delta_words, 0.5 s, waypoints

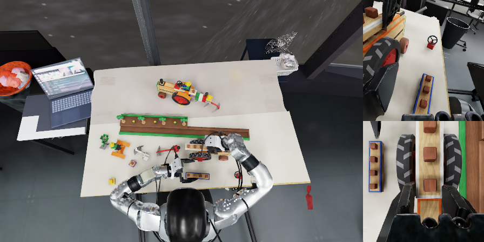R 118 897 215, -53 85 3, 6 1 100, 31. L 44 901 108, 97 22 8, 14 -25 -96, 82. Camera 1031, -2 93 37, 100 2 0

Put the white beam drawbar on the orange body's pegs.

R down 9 away 1 tipaway 0 close 14 L right 0 tipaway 0 open 1
